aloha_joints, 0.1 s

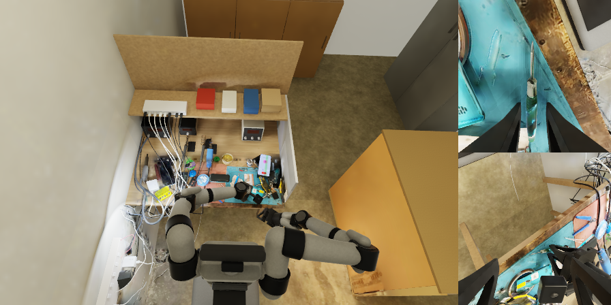R joints -48 91 -85 -127 -61 -22 -7, 247 -165 140, 18 54 -82, 25 78 57, 67. L joints -45 5 -81 -76 -27 38 -64, 405 -65 17, 0 1 -100, -88 48 0, 23. Camera -110 21 1369, 51 0 -86, 5 -100 3
[-0.792, 0.085, -1.410, -1.335, -0.466, 0.655, -1.118, 0.26, -0.841, 1.590, -1.492, -2.221, -1.059, -0.385, -0.126, 0.75]

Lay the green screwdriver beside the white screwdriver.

[-0.781, 0.079, -1.404, -1.321, -0.469, 0.640, -1.111, 0.26, -0.841, 1.590, -1.492, -2.221, -1.059, -0.385, -0.126, 0.76]
